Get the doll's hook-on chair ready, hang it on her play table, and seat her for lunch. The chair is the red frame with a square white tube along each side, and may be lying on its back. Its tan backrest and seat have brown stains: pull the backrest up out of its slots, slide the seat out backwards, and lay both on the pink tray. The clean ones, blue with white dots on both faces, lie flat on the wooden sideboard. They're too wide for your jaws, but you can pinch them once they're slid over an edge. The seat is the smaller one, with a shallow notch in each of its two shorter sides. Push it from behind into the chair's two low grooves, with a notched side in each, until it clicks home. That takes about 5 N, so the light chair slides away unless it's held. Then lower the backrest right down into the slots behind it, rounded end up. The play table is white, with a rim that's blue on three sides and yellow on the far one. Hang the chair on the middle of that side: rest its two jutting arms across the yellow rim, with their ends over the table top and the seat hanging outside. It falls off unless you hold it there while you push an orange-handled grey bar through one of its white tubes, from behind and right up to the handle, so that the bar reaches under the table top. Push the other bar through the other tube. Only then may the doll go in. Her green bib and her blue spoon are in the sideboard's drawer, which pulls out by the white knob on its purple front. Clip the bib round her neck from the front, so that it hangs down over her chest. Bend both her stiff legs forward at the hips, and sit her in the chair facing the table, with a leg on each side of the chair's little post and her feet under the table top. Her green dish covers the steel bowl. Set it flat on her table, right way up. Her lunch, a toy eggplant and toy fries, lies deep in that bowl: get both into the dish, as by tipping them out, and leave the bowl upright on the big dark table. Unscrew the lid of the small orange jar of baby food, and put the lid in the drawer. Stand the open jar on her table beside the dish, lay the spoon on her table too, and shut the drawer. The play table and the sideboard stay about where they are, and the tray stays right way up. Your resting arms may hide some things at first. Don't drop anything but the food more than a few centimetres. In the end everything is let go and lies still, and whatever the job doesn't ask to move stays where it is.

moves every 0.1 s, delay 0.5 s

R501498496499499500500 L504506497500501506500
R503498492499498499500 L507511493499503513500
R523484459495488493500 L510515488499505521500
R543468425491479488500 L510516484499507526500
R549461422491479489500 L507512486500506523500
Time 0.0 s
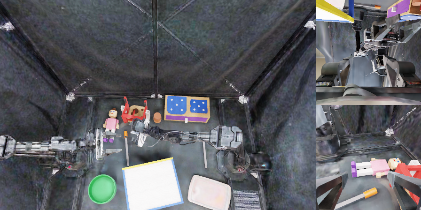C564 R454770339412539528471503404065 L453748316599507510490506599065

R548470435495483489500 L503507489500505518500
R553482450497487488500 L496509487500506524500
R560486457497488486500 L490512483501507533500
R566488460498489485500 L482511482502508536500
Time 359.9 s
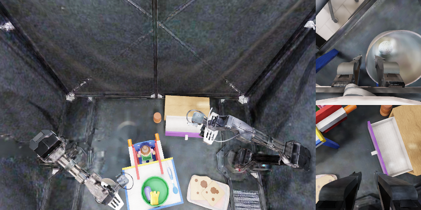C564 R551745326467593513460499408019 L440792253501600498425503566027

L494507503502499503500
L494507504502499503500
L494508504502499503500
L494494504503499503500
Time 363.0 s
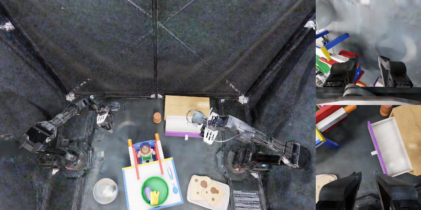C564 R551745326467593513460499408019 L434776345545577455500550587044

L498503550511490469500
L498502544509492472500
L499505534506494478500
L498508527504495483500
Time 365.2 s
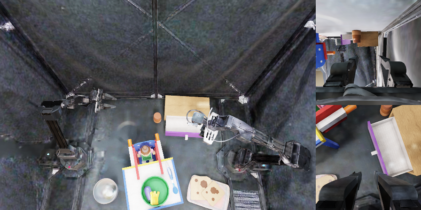C564 R551745326467593513460499408019 L433787390598520497503498600044

L499505499497499498500
L499505500497499498500
L499505500497499498500
L499505500497499498500
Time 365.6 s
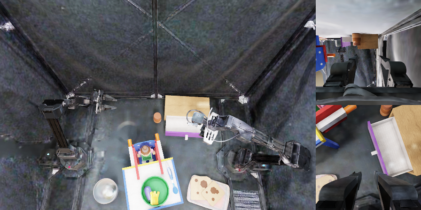C564 R551745326467593513460499408019 L433791390598520497503498600044

L499505500498498498500
L499505500498498498500
L499505499497499498500
L499506498497499498500
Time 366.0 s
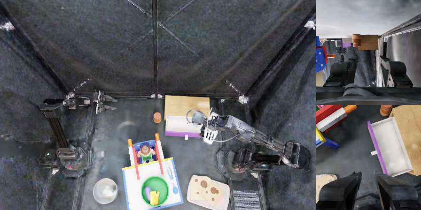C564 R551745326467593513460499408019 L433792390598520497503498600044

L499506499497499497500
L498505500497499497500
L499505499497499498500
L499504499497499498500
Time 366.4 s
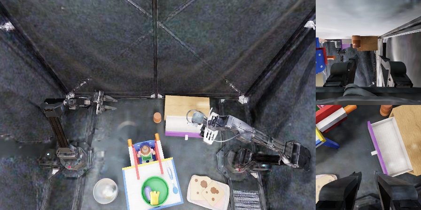C564 R551745326467593513460499408019 L433794391598520498503498600044

L499505499497499498500
L499505500497499498500
L499505500498499498500
L499505500498499498500
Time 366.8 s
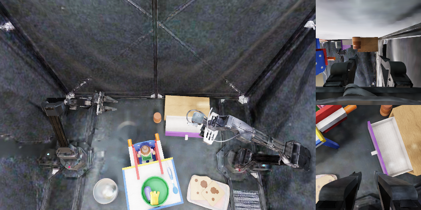C564 R551745326467593513460499408019 L433796390598520497503498600044

L499505500497498498500
L499505500497498498500
L499505499497499498500
L499505499497499498500
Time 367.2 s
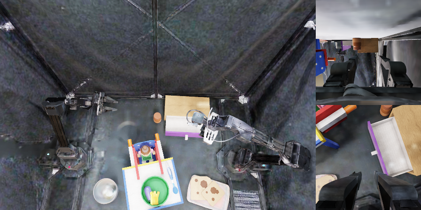C564 R551745326467593513460499408019 L433797390598520497503498600044

L499505499497499498500
L499505499498499498500
L499505499498499498500
L499504499497499498500
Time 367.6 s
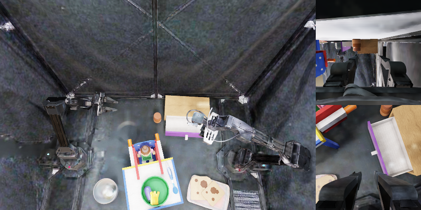C564 R551745326467593513460499408019 L433799390598520497503498600044

L499503499497498498500
L499504500497498498500
L499505499497499498500
L500500500500500500500
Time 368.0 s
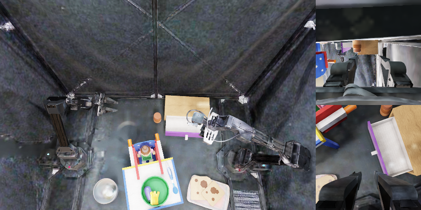C564 R551745326467593513460499408019 L433800390598520497503498600044

L500500500
hold
L500497498
L501497498
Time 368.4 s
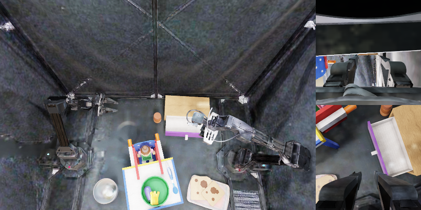C564 R551745326467593513460499408019 L433802390598520497503498600044

L501497499
L500496499
L501497498
L501497498
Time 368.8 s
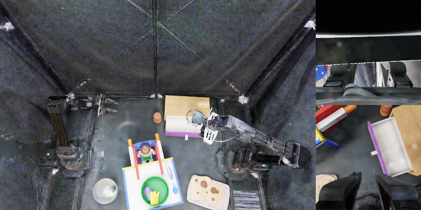C564 R551745326467593513460499408019 L433803391598521497503497600044

L501497498
L501497498
L500496499
L501497498
L501498499
L500498499
L500498499
L500498498
L500498499
L500498499
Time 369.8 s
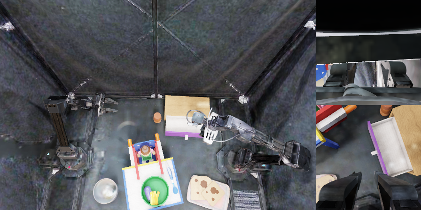C564 R551745326467593513460499408019 L433802391598521497503497600044

L500498498
L500498499
L500498499
L500498499
L500498499
L500498499
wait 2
L500484499
L500469499
L504458498
L507456497
L525464495
L541473493498501499500
L561484493
L570492494
L575494495498500499500
